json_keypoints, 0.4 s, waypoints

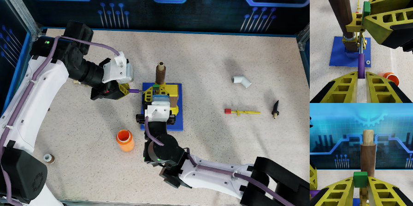R 343 39 247, 99 3 11, 4 -100 -1, 17. L 354 126 228, 3 -69 -72, -100 -5 1, 9. Camera 34 34 826, 43 1 -90, 4 -100 1
{"right": {"points": [223.8, 34.9, 234.1, 342.4, 57.6, 247.1, 343.7, 20.5, 246.6]}, "left": {"points": [350.5, 209.4, 313.8, 339.2, 125.4, 227.7, 368.1, 126.8, 227.4]}}

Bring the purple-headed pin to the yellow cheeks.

{"right": {"points": [224.5, 36.6, 239.6, 343.5, 49.9, 252.5, 344.1, 29.9, 252.3]}, "left": {"points": [350.4, 209.4, 314.0, 343.8, 125.6, 227.9, 363.7, 126.6, 227.7]}}
